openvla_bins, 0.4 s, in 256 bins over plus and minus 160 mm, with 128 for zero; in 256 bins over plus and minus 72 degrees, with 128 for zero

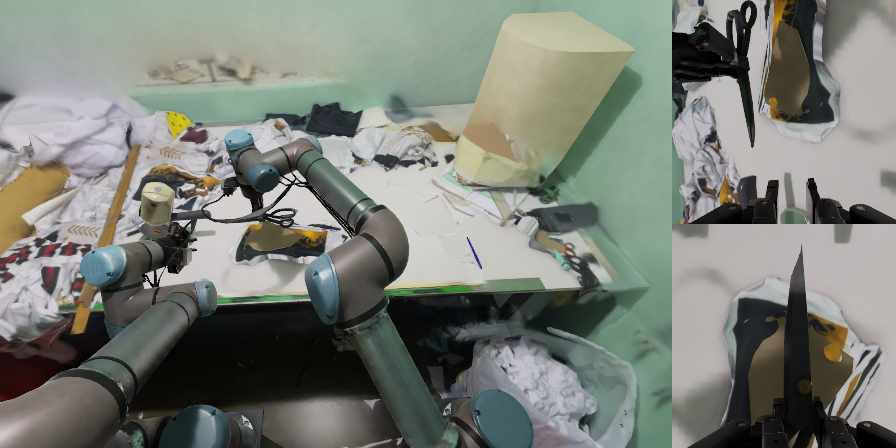R -257 -30 1065, 2 64 76, -15 -75 64, 26. L -428 62 909, 10 -7 99, -7 99 8, 24. Camera 930, -2 -65 -76

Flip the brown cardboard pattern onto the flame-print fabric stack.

129 128 128 128 128 128 0 128 128 128 128 128 128 72
